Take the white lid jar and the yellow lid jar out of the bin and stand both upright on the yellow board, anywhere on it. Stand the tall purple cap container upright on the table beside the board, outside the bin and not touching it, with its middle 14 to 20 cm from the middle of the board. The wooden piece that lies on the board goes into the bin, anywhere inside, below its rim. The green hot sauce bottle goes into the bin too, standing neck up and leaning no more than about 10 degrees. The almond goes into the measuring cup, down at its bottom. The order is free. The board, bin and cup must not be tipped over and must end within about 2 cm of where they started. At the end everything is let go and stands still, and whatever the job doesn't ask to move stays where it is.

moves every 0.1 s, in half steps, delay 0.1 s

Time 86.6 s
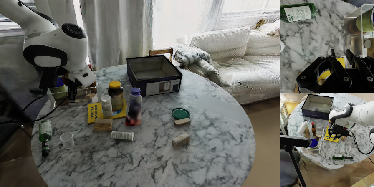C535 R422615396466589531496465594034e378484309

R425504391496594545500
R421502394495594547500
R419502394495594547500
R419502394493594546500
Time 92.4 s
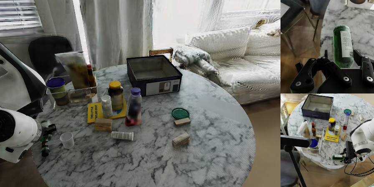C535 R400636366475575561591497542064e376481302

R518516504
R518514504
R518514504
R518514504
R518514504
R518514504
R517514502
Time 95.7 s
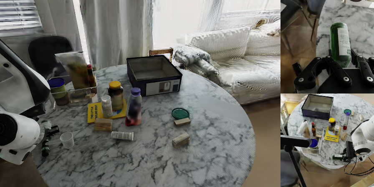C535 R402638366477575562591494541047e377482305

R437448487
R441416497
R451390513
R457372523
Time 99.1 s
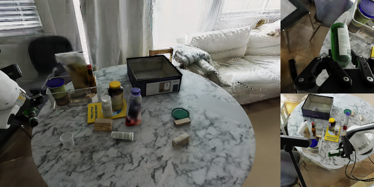C535 R396607375476576560573473563047e369476270

R572474558524428452490
R572480558524426452490
R573486559524426452490
R570488562524426452490
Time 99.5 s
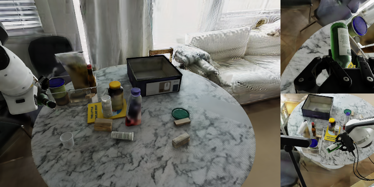C535 R403601382474575561542452577047e370476272

R569490564524424452490
R565490566525424450490
R562490569525424450490
R556490571525424450490
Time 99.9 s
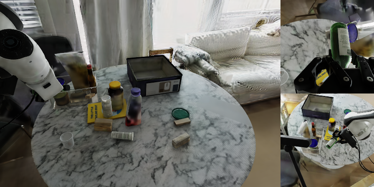C535 R410596391471574561499436577047e372476278

R552490571527424451490
R547490572528424449490
R543490575530424450490
R538490577530424450490
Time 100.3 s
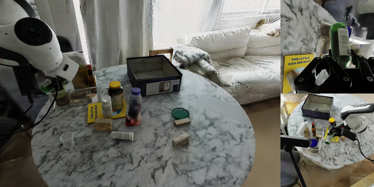C535 R415590401468573560452432556047e373477286

R535490578531424451490
R531492580531426451490
R528492583534426450490
R522492585536426451490
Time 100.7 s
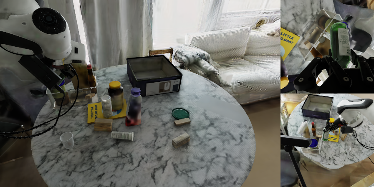C535 R417585412465572560421442522047e374478294

R518492589536426451490
R514492592538426450490
R511492595540428451490
R511500590542428452490
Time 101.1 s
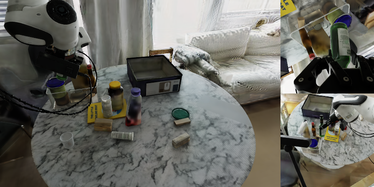C535 R416580422461570560408464483047e375480301

R511508586546428453490
R514534583543436459490
R517558582538444463490
R518608567528462476490
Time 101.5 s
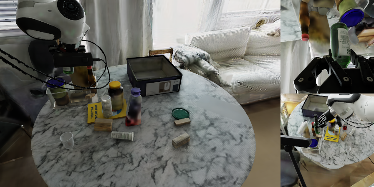C535 R416580432458568560414491450047e377484309

R517648551518476487490
R516664535512486495490
R520664528508492497490
R521634524507494499490
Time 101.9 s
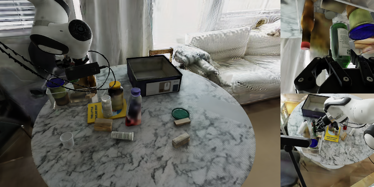C535 R415597435456567560418497443047e379490319

R523606525508496497490
R523576525508498497490
R521556524510498498490
R521546521510498498490
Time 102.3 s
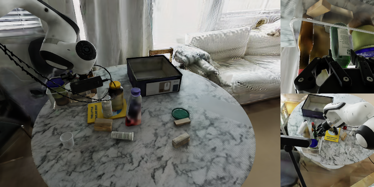C535 R415612436455568559419497442047e382496327

R520544519508498497490
R518538518508498497490
R518532518508498497490
R519526516508498497490
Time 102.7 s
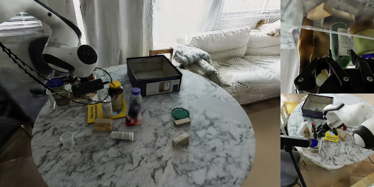C535 R415615436455568558419497442047e382498328

R519522516508500497490
R520522514508500497490
R520522514508500497490
R518522513508498497490
R518522513508498497490
R518522513508498497490
R518522513508498497490
R518522513508498497490
R516522513507498499490
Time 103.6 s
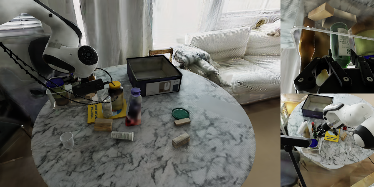C535 R416616437456567560419498442047e383499329

R511516510
R504508506
R497500505
R496500503
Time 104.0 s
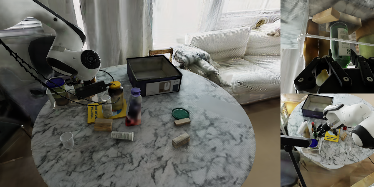C535 R418618438456566561419499442047e384500330

R496500503
hold
hold
hold
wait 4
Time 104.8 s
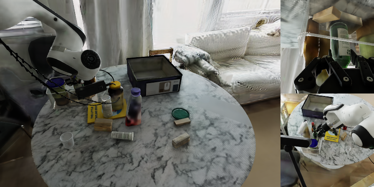C535 R418617438456566561419500441047e384500331

hold
hold
hold
R498502499500500500516
